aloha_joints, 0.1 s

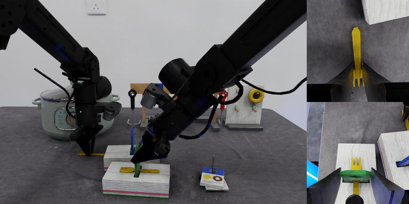R joints 47 95 50 -8 -26 -30, 216 30 80, 6 69 -72, 100 -8 0, 40. L joints -19 119 83 -54 0 79, 360 185 13, -1 0 -100, -99 13 1, 12. Camera -224 -15 309, 97 3 -25, 3 -100 0
[-0.330, 2.074, 1.448, -0.950, 0.005, 1.376, 0.14, 0.818, 1.657, 0.877, -0.147, -0.449, -0.526, 0.45]

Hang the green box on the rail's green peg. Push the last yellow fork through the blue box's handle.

[-0.330, 2.075, 1.449, -0.950, 0.005, 1.376, 0.00, 0.817, 1.658, 0.878, -0.148, -0.450, -0.526, 0.00]
